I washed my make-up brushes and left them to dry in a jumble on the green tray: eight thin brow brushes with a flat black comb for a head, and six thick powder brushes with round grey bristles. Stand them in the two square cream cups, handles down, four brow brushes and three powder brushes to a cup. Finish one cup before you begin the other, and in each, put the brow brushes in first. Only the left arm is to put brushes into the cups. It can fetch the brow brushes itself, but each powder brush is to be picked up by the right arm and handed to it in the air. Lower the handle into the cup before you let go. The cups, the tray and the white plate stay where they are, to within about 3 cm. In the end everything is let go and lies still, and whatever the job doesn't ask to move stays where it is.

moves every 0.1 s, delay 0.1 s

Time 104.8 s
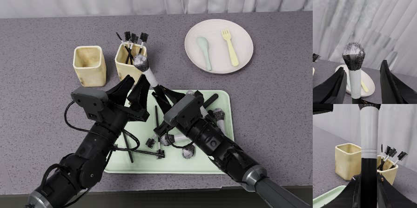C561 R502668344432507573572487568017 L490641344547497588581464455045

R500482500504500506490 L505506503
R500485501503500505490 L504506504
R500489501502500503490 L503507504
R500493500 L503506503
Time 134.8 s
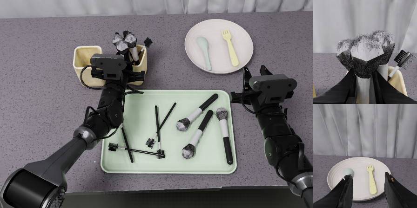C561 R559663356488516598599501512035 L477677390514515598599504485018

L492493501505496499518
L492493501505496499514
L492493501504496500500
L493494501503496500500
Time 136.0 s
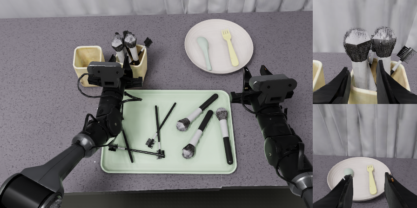C561 R559663356488516598599501512035 L474676382512513598599504488030

L499511462475514485494
L503521469469515485500
L505529472463512487500
L503533470459508490500
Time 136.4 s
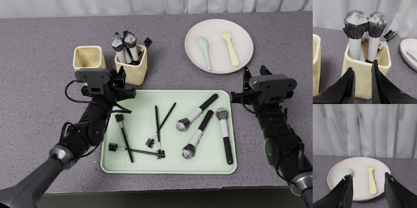C561 R559663356488516598599501512035 L475680371530537588595482475024

L500530467458502494500
L496526464458497497500
L491523462458491501500
L489520460459488504500
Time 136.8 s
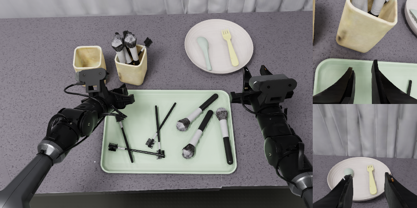C561 R559663356488516598599501512035 L474688360531572561594469489024

L492520457459484508500
L496525454459482511500
L500532460464485512500
L500536467470488512500
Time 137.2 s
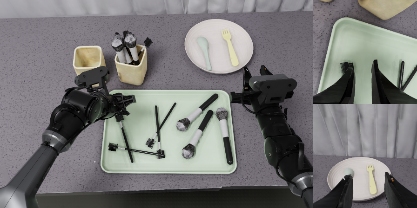C561 R559663356488516598599501512035 L474692350516592537596477514024

L499534477478493509500
L497529483483496507500
L495520486488497505500
L494514487490498504500
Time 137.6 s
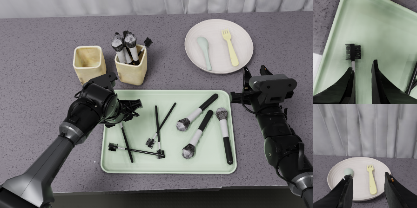C561 R559663356488516598599501512035 L475698348511595529597483519024

L494512486491498504500
L494511486491499504500
L494511486491499504500
L494512486491499504500
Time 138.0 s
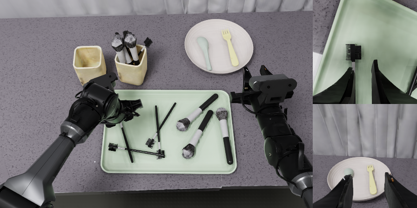C561 R559663356488516598599501512035 L475699348511596528597484520024

L495510488492499503500
L496507491494499502500
L498503494496500501500
L499501497
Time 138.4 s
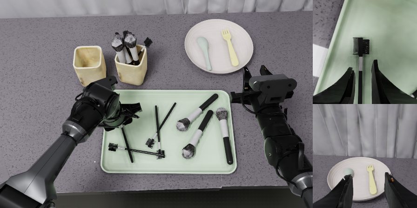C561 R559663356488516598599501512035 L473701345508597522597488521024

hold
hold
hold
L501513500499500500500
L502525501498499500500
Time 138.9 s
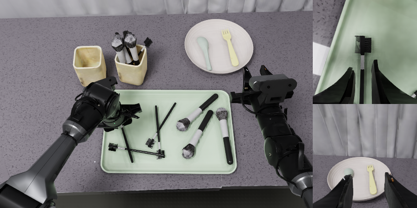C561 R559663356488516598599501512035 L473701345507598521597488521024

L502527501
L502523502
L502512502
L502505502
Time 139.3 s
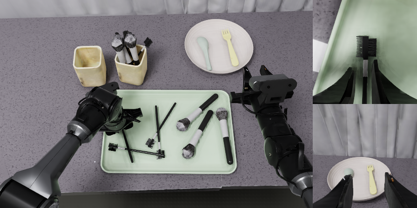C561 R559663356488516598599501512035 L473709345506598519597490522024

L501502502
L501502501
L501502501
L501502501
L501502501
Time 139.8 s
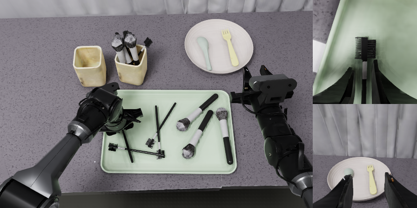C561 R559663356488516598599501512035 L474709345507598520597489522024

hold
L500502500500500500476
L500502499499500500476
L500501499499500500490
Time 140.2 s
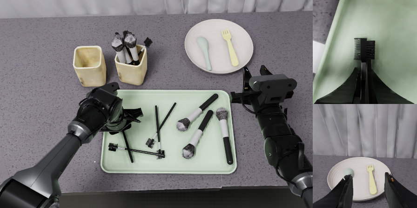C561 R559663356488516598599501512035 L474709346507598520597489522004

hold
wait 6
L500494500
L499488499
L499475499502500499496
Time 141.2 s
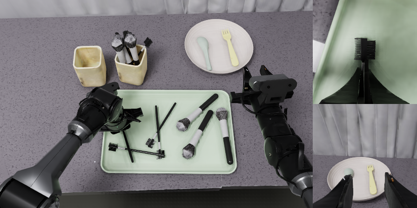C561 R559663356488516598599501512035 L474709345507598519597489523004

L499463500505500498496
L493443515516502496496
L487427529526505494496
L479421543534507495496
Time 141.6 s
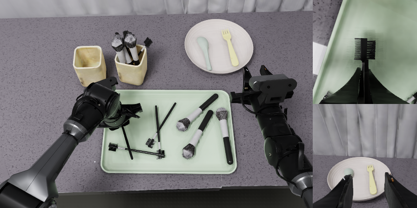C561 R559663356488516598599501512035 L473697347511596527597484520004

L475420554539508497496
L472421559542509500496
L471420560544509503496
L472416560546509505496
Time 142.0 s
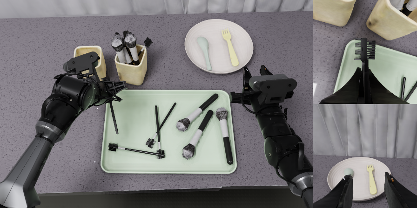C561 R559663356488516598599501512035 L465678364516581557597477505004

L472412559548509507496
L473409558550508509496
L474407556552506510496
L480415555553504509496
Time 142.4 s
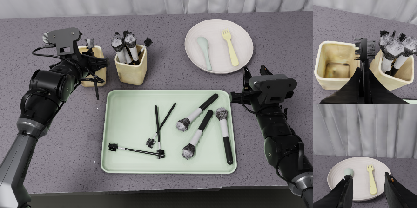C561 R559663356488516598599501512035 L455659382517553583599488488004

L484424556553502509496
L491444547545500505496
L496457537538498502496
L500462522529498499496
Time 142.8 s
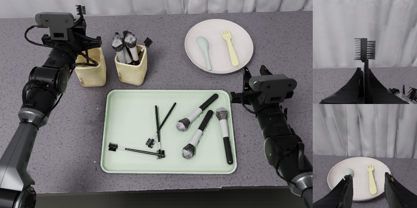C561 R559663356488516598599501512035 L452652399517521596599501483004

L500462511523498498496
L499458502519498498496
L500454497517499498496
L500453495516499498496
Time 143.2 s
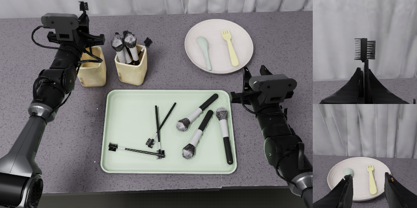C561 R559663356488516598599501512035 L453654403516514598599502484004

L500453494516499498496
L500454494516499499496
L500454494515499499496
L500459494514500499496
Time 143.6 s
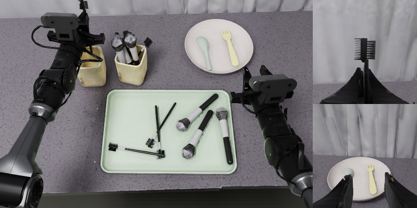C561 R559663356488516598599501512035 L453652403516510598599503484004

L499465495511500499496
L498475496508500499496
L499487498504500500496
L499496500
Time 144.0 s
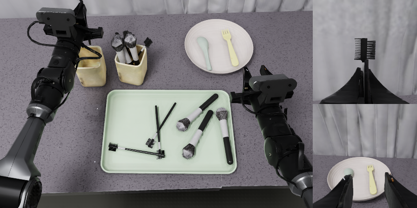C561 R559663356488516598599501512035 L453643402516501599599504484004

hold
L499502501
L499503501
L499503501
